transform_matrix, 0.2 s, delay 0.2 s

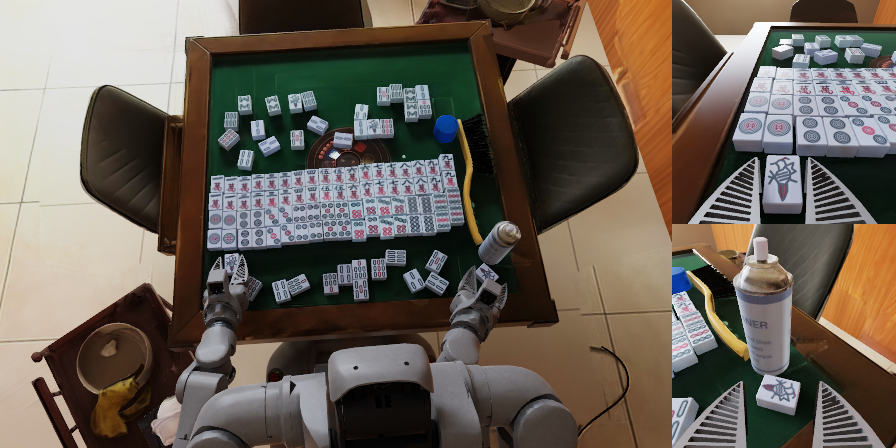R 285 -327 65, 63 -47 -62, -60 -80 0, 72. L 390 302 29, 82 2 -57, 3 -100 0, 46. Camera -36 54 1284, 38 -2 -93, -7 -100 -1
right matrix: 0.496 -0.597 0.631 0.285 -0.372 -0.802 -0.467 -0.327 0.785 -0.003 -0.620 0.065; gripper: 0.072
left matrix: 0.574 0.026 0.819 0.390 0.014 -1.000 0.022 0.302 0.819 -0.001 -0.574 0.029; gripper: 0.046

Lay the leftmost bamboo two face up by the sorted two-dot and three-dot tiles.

right matrix: 0.497 -0.596 0.631 0.285 -0.372 -0.803 -0.466 -0.328 0.784 -0.003 -0.620 0.065
left matrix: 0.574 0.027 0.818 0.390 0.014 -1.000 0.022 0.302 0.819 -0.001 -0.574 0.035; gripper: 0.048
